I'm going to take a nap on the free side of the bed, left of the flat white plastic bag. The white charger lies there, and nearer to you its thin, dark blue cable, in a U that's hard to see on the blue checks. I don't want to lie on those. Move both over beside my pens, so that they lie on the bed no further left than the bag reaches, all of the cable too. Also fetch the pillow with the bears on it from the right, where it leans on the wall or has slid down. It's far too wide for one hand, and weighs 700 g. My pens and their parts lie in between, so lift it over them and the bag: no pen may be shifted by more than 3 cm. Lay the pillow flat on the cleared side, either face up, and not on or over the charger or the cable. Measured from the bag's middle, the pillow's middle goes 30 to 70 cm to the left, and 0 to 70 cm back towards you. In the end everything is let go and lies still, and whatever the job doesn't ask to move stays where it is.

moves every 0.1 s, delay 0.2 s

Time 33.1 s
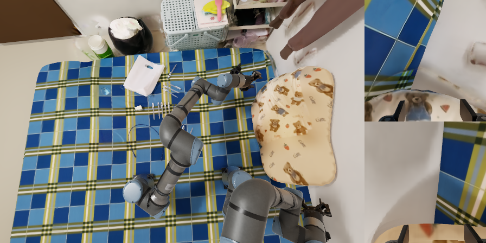C577 R668749198555570546424565491070 L613747373581554522542420542071

R529536535505497498500 L545541518505505506500
R523530533504498499500 L540535512504504505500
R514519530 L532524501503503503500
R507511527 L526516492502502502500
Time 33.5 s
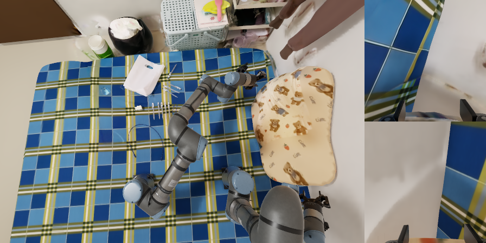C577 R677760207555567550426567492070 L626758378579557520548420536071

R502505523 L519509487
R499501520 L514504485
R498500514 L509502489
R498499510 L506501492
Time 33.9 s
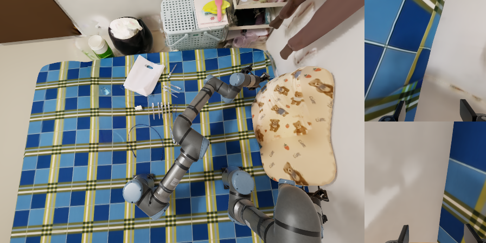C577 R678762212555567551426567492071 L631761376579558520550420534071

R499499506 L503500495
R499499505 L503498495
R499499504 L503498496
R499499503 L503498496
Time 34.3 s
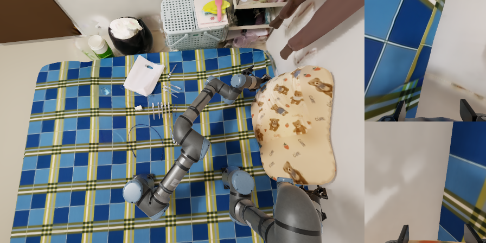C577 R678762214555567550426566493070 L631762375579558520550420534071

R499499503 L503498496
R499499502 L503498496
R499499502 L503498494
R499499502 L504498491
R498493502500498500500 L496494490499499500500
R496488503500497501500 L488489488499498501500
R493480503499495501500 L477482486499497501500
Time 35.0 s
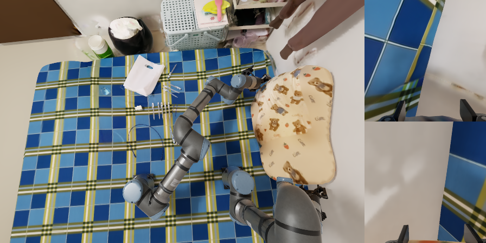C577 R678762214555567550426567492071 L631761375579558521550420534071

R492473504499494502500 L468474485499496501500
R491472505500494501500 L467472485499496501500
R491473505500494501500 L468474486499496501500
R493480505500496501500 L478480488
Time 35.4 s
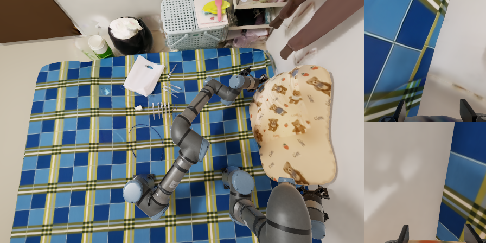C577 R676757214552568551425565489071 L624758374577560523550422537071

R495486504500497501500 L487486489
R497492504 L495490491
R498495503 L500493492
R499497503 L503494493
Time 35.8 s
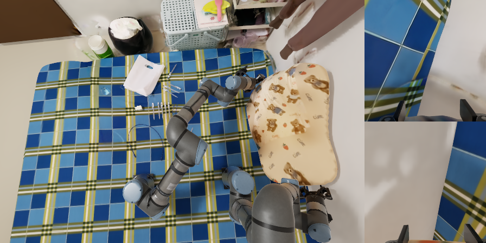C577 R675753214550569552425565487071 L618755372575561525549422539071

R499498503 L504495493
R499498503 L505495493
R499499503 L505495493
R500499503 L505495493
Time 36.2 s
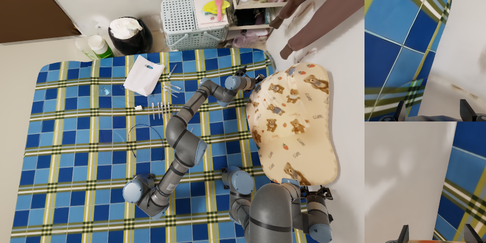C577 R675753214550569552425564486071 L618754372575561525549422539071

R498497505501497499500 L494494493500500499500
R496496508501496499500 L484493492500498499500
R492493514501493499500 L462490491500495498500
R489490519502490499500 L444488490500492498500
R485489527502487499500 L423486489500488498500
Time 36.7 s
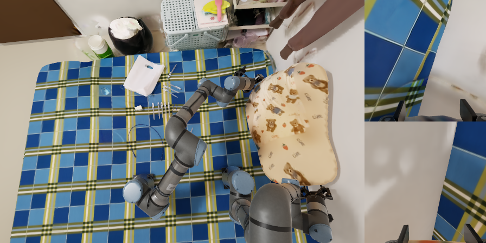C577 R674752216549569553425565485071 L613754372575560527548422540071

R482487534501484499500 L408485489500486499500
R480487542501482500500 L398485489500484500500
R479486548500481501500 L391485490499483500500
R478485556499480502500 L388485491499482501500
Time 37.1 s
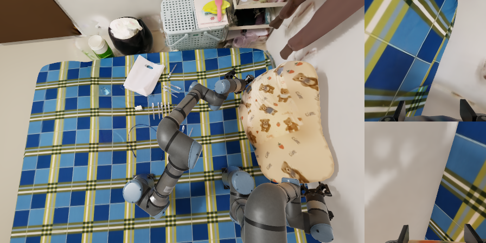C577 R671750221544569558427565478071 L595752371572560534544422545071

R477485562498480503500 L387486492498481502500
R475485570497479504500 L386487494497481503500
R474486575496479505500 L386488495496481504500
R471486580495479505500 L386489495494480505500
